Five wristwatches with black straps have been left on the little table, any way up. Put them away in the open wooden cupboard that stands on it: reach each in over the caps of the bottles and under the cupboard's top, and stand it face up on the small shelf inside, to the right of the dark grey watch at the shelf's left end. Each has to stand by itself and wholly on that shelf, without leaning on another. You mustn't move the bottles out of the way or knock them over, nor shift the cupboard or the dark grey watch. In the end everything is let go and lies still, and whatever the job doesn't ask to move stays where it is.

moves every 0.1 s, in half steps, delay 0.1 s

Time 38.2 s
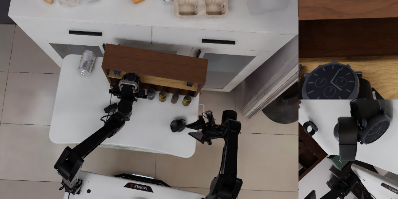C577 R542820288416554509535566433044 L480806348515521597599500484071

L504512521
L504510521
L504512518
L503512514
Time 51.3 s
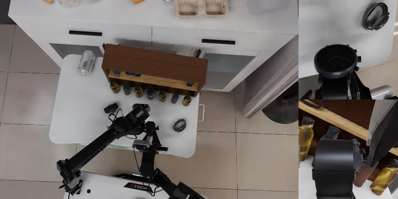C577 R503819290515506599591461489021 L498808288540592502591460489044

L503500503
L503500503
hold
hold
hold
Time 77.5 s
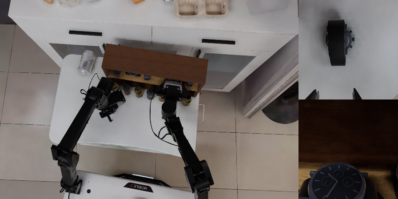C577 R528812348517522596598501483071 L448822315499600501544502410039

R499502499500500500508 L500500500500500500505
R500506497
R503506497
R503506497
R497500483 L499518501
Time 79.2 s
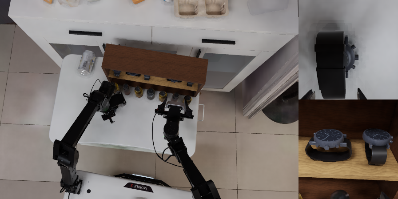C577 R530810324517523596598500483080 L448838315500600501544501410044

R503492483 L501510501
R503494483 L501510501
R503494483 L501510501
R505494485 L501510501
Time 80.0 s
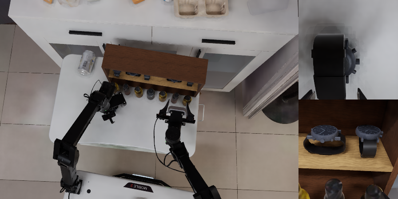C577 R532809320517522596598500483080 L448840315500600501544501410044

R499494499
R499496499
R499496499
hold
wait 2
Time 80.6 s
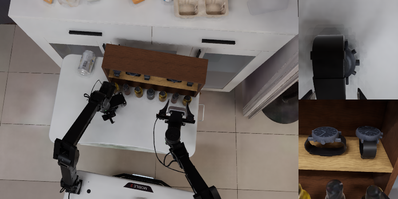C577 R532809320517522596598501482080 L448840315500600501544501410044

hold
L500500500500502500460
L500500500500502500460
L500500500500500500471
L500500500500500500480
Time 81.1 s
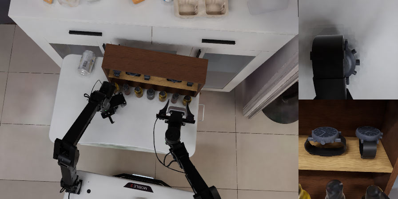C577 R531809320517522596598501482080 L448840315500600501543501410022

L500500500500500500479
L500500500500500500479
R494498497491498506500 L499484499
R490494493486496511500 L499468499
R480492488476494518500 L504452499503500497490
R475494485468492522500 L510444496509500494490
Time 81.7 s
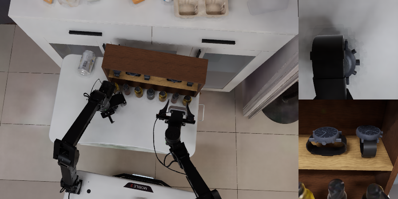C577 R530807319515529595598506483080 L448836315500600501543501410022

R473498481464490523500 L520450492517500489490
R475502480463490525500 L528458492527502485490
R475502480461490526500 L538472496534500481490
R476500478461492526500 L542476501539500479490
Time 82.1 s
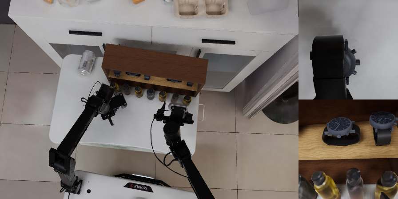C577 R524804316503549587597518486080 L452829313508599514542510410022

R476500476461492526500 L545476504541498477490
R476500476461492526500 L544474505541498477490
R475504477459492526500 L544472508543498478490
R474504475459490526500 L544472508544498477490
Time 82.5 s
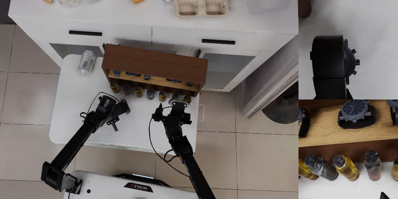C577 R519801312489565575594532485080 L460827311521591536544524413022

R474504473460490525500 L544470508544498477490
R474502473460490525500 L544468511546496475490
R474500473459490526500 L544466511546496475490
R472500471460490528500 L544464508546496475490
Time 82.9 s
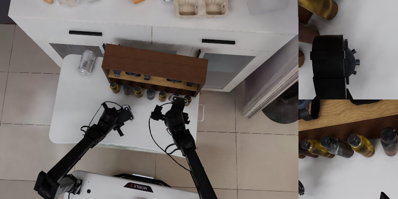C577 R514798309474577558588544482080 L467825309532577556547538421022

R472498468460490528500 L544460508546496475490
R471498470460490528500 L544458508546496473490
R471496470460490528500 L541456508546496473490
R474496470459490526500 L541454508546496473490
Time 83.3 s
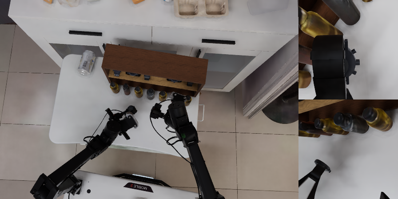C577 R509795305456582536580554474080 L476823307542554573553551432022

R475494468459490526500 L541454505546496473490
R474494467460490525500 L541454505546496473490
R478496471466492522500 L538456502546496473490
R483496474473494518500 L534454501543496472490
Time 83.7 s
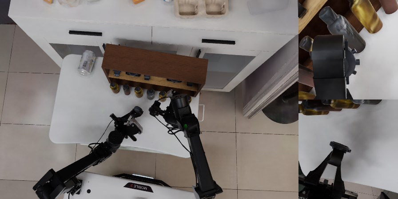C577 R505793302445581520574559466080 L483820307547532582559558444022

R489498480481496512500 L521458502533496479490
R493500487489498508500 L517460503529496481490
R497502491493498504500 L516466502526496483490
R497504494494498503500 L514472497523498483490
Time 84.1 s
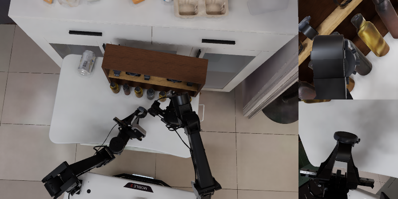C577 R504792300441579515571560464080 L487817306549514586564561454022

R497504494494498503500 L513470499521498485490
R499504493494498503500 L506472500516498488490
R499502496 L506474500516498488490
L507476499517496486490
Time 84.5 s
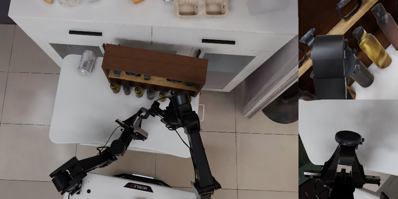C577 R504793300440579513571560463080 L490816306550503587567561459022

L510478496519498488490
L504474499514498489490
L499474501509498492490
L497478500504498493490
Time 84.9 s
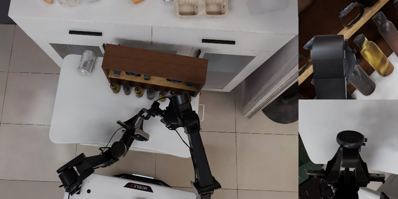C577 R504793299440579512571560463080 L491815305550498587569562462022

L497482500504498493490
L497482500504498493490
L496482501504498493490
L499486501503498494490
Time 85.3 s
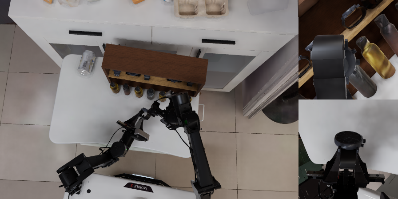C577 R504793299440579512571560463080 L491814305549496587570561463022

L499492501
L500494500
hold
hold
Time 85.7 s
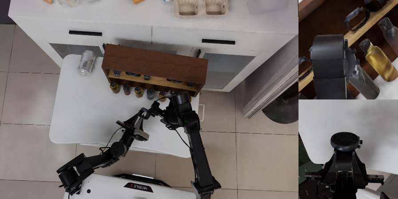C577 R504793299440579512571560463080 L491813305549495587571561464022

hold
R493508501500500500465
R484516501499498499465
R480524505497498500479
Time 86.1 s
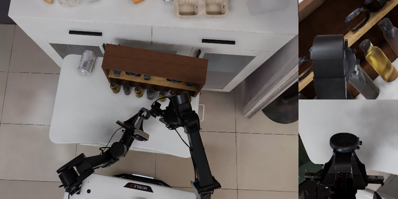C577 R503795300440579511571560463047 L491813305549495587571560464022

R477530508496500499500
R476532509
R479528510
R483522508
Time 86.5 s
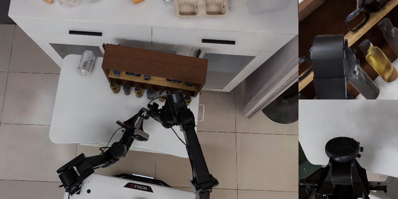C577 R499799301440579509571559462045 L491813305549495587571560464022

R490518507
R491516506
R491514506
R490514504
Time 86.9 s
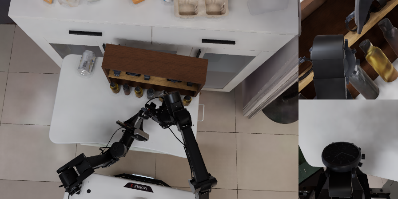C577 R497803301440579509571559462045 L491813305549495587571560464022

R490514504501500499500
R493512504
R496508504
R499506504
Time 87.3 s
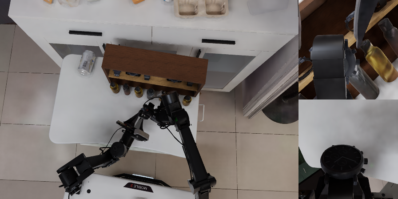C577 R496804302439579509571559462045 L491813305549495587571560464022

R500504503
hold
hold
hold
hold
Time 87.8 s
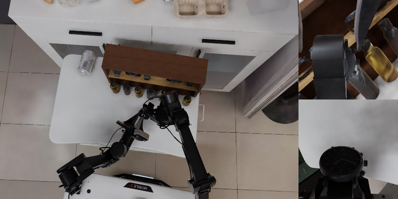C577 R496804302440579509571559462045 L491813305549495587571560464022

hold
hold
hold
hold
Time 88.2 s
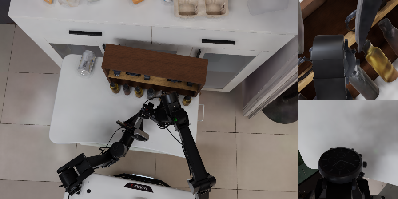C577 R496805302440580510572559462045 L491813305549495587571560464022

R500500500500500500460
R500500500500500500460
R500500500500500500470
R500498500499500501480
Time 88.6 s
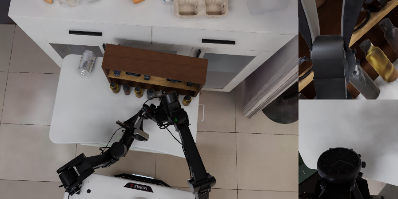C577 R496805302440580510572558462021 L491813305548495587571560464022

R500498500499500501480
R499500499499500501480
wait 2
L500500500500500500519
L500500500500500500519
L500500500499500501516
hold
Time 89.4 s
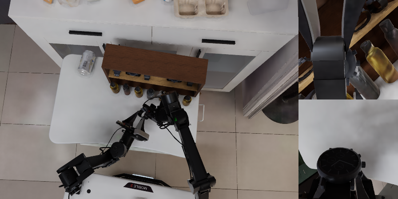C577 R495805302440579509571559462021 L491812305548494587572560464040

hold
hold
hold
L492502486
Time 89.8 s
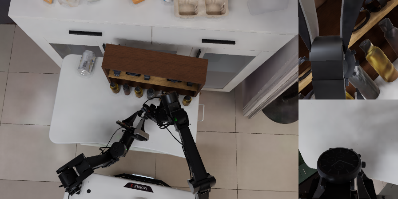C577 R495805302440579509571559462021 L491813305549495587571560464040

L485504473
L473504454
L463500441
L472496460
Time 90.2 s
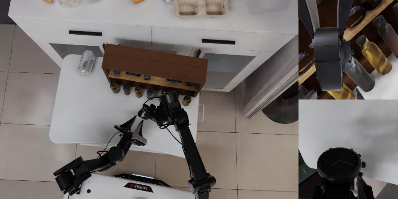C577 R495805302440579509571559461021 L487814297550496587570560463040

R503500506509502494490 L475496466
R504498510514504489490 L471498458
R510494519526506481490 L479496470
R509486524534506478490 L492496491
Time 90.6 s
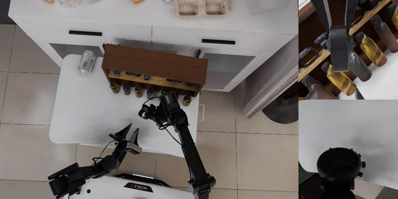C577 R496806303445582514574556464021 L483813290550495587571560463040

R512488527539508474490
R514490529540508472490
R516488531540510472490
R516486534543510472490
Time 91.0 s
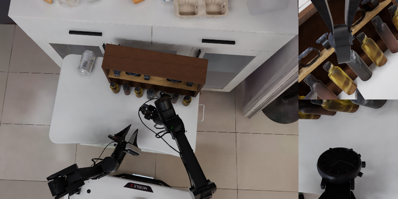C577 R498807307461585536583549473021 L482813290549495587571560464040

R516484534543510472490
R516482534543510472490
R518480536543510472490
R518478536543510472490
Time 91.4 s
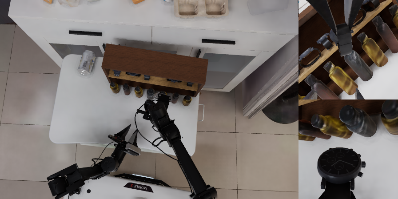C577 R500807311475581553589541480021 L482813290549495587571560464040

R516476534543510472490
R518476533543512472490
R518474533544512474490
R519472531544512474490
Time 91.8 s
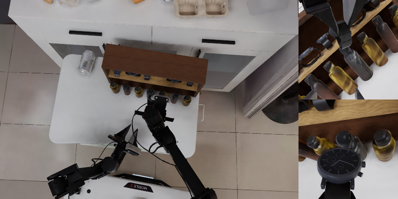C577 R502808315489571570594529485021 L482813290549495587571560464040

R519470531544512474490
R519468531544512474490
R518466530544512474490
R519466529544514474490
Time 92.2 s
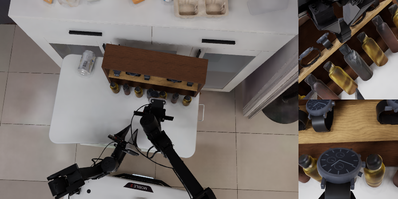C577 R504807320502554584598516487021 L482813290549495587571560464040

R518466527544514474490
R518472527543514475490
R519476526534512481490
R519474523527510488490
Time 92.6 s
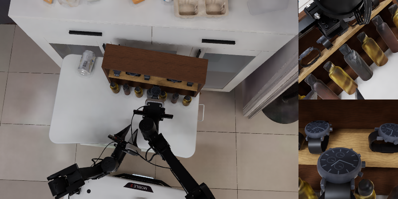C577 R506805325512532594599503487021 L482813290549495587571560464040

R517474520520510492490
R515480516516510493490
R515484516510510496490
R515484516510508499490
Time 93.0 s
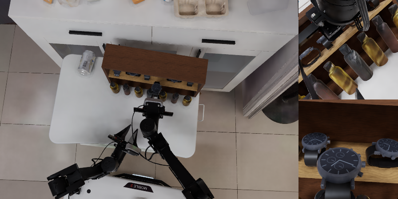C577 R507805328514526596599500485021 L482813290549495587571560464040

R514484517508506500490
R510482513508506500490
R506482506507506502490
R506482503506506503490
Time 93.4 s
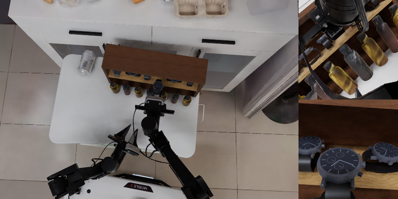C577 R508805329516524596599499484021 L482813290549495587571560464040

R504482501506504503490
R506484500506504503490
R506486500506504503490
R506488500504504501490
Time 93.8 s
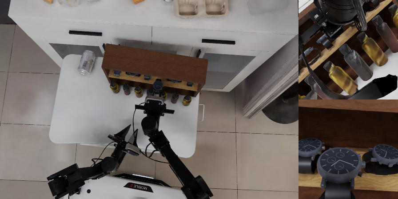C577 R508804330516523596599500484021 L482813290549495587571560464040

R506490500
R503494500
R500494500
R500494500
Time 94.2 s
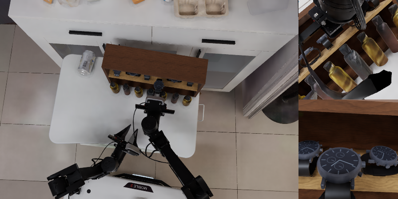C577 R509803330517523596598500483021 L482813290549495587571560464040

R500496500
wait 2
R503504517
R505512534
R505526551
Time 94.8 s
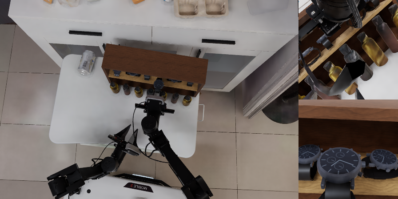C577 R508802332517521596598502483021 L482813290549495587571560464040

R506536552
R503530544
R499518528
R497518523
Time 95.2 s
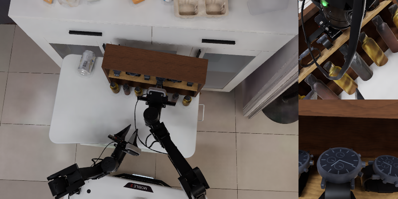C577 R511806340518522596598501481021 L482813290549495587571560464040

R497520523
R500522523
R500520520
R500518517
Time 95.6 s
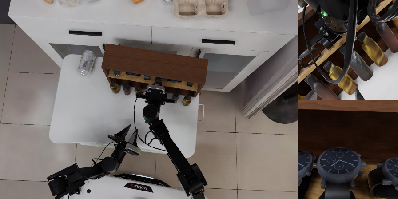C577 R510808344517522596598501482021 L482813290549495587571560464040

R498516513
R500516511
R500518511
R497520511
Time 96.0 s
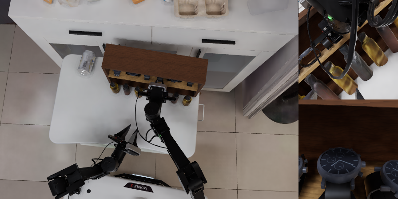C577 R512809346518522596598501481021 L482813290549495587571560464040

R497516508
R499512504
R497508503
R497510503
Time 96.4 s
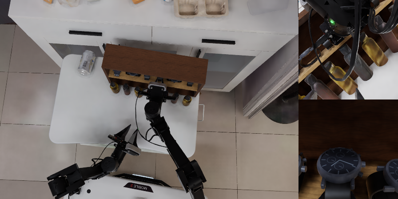C577 R512810346518522596598501481021 L482813290549495587571560464040

R497510503
R497510503
R499508501
R499506501
hold
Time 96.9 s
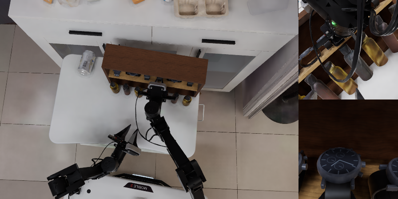C577 R511811347517522596598501482021 L482813290549495587571560464040

hold
hold
hold
R500500500501500499516
R500500500501500499516
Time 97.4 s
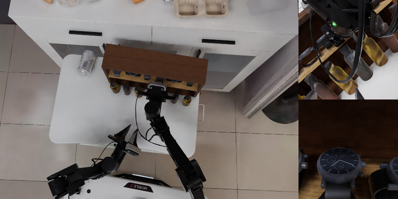C577 R511811347517522596598501483028 L482813290549495587571560464040

R501500499500500500513
R501506499
R501506499
R501504499
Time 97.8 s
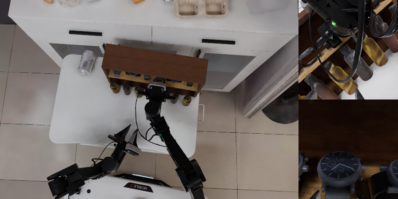C577 R511811347517522596598501483035 L482813290549495587571560464040

hold
R496500484
R492496469
R487484446
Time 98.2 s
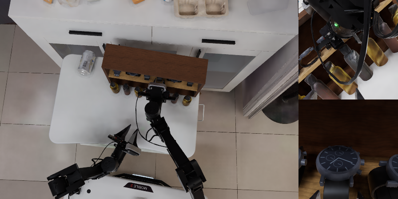C577 R510813343517524596599499483035 L482813290549495587571560464040

R486472430
R491474448
R494474453
R497476453
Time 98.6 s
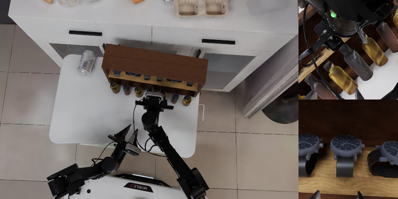C577 R508809332516523596599499484035 L482813290549495587571560464040

R494474453
R495478460
R499488476
R500490480
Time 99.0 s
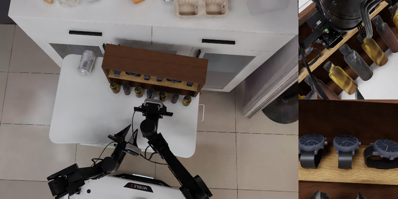C577 R507805326516522596599500483035 L482813290549495587571560464040

R499490479
R499488479
R499488482
R500490483
